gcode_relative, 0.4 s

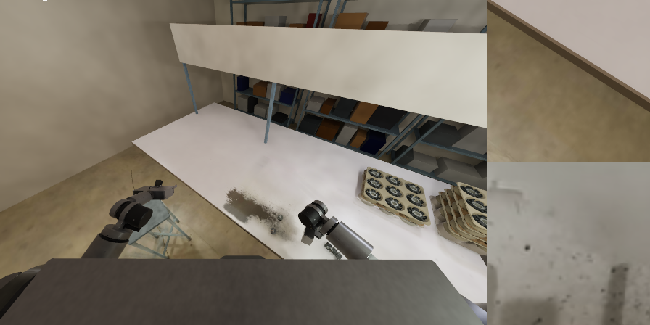R 306 -350 60, -11 -10 -99, -86 51 5, 56. L 507 421 244, 75 -1 -66, -1 -100 1, 78. Base. Camera 80 -1 890, 69 0 -72, 0 -100 1

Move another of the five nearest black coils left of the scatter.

T1 G91 G1 X-38.4 Y-128.6 Z17.4 A-18.6 B7.9 C-14.8 S55.8
T2 G91 G1 X0.0 Y0.0 Z0.0 A0.0 B0.0 C0.0 S76.7
